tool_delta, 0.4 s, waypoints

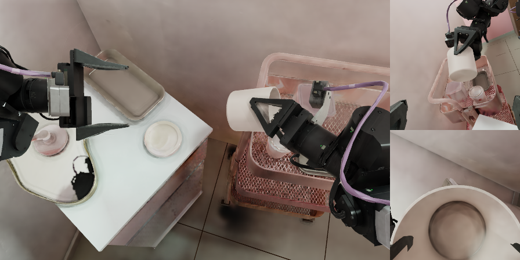R 128 460 238, -64 28 71, 52 84 13, 78. L -126 396 231, 100 0 -2, -2 48 -88, 89. Camera 607, 0 92 40, 100 1 0

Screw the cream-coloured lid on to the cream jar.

R475415526534502511489 L501499500501500501501
